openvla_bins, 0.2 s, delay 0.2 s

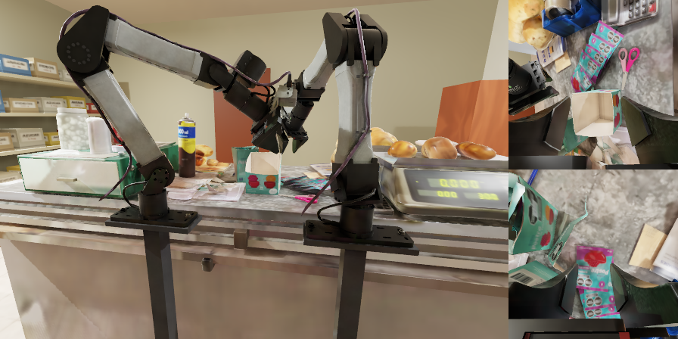R 125 -76 879, -27 59 76, 91 -10 40, 50. L 69 -88 673, 79 51 35, -18 74 -65, 79. Camera 243, 0 -97 -22

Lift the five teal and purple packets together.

128 128 128 128 128 128 148 150 150 130 150 137 131 229
